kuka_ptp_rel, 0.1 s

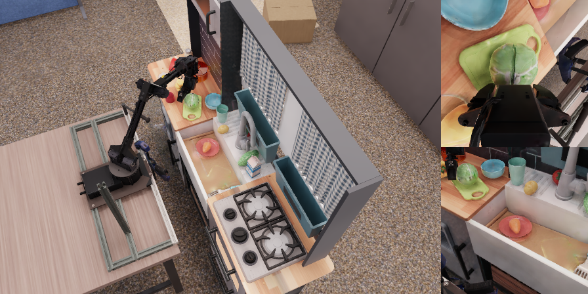R joints 37 51 -35 1 103 81, 305 238 44, -41 -29 -86, -59 -64 49, 53. Camera 27 -741 1214, 22 50 -84, 91 -42 -1

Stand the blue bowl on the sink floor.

PTP_REL {A1 0.12, A2 -0.80, A3 -1.08, A4 0.06, A5 2.42, A6 0.10}
GRIP(48.0)
